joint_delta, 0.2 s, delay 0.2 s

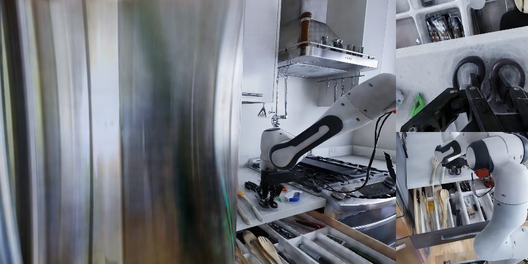R joints 0 24 15 -107 -17 134 31, 639 133 22, 9 -8 -99, 13 99 -7, 29. Camera -43 724 427, 94 -33 -10, -33 -94 2

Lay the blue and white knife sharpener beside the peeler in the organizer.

R514509489511500504503515
